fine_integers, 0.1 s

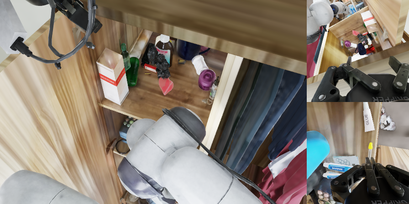R 392 110 -365, 31 6 -95, -94 17 -30, 6. L 315 240 468, 49 -20 -85, 56 82 14, 88. Camera -105 6 835, 56 13 -82, 22 -98 0
39178,11044,-36500,-18422,21769,-2280,628,31547,23960,46797,8155,24546,-435,8829

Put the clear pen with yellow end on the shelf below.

39738,10255,-37157,-18525,21802,-2684,1945,31539,23953,46798,8156,24549,-435,8837
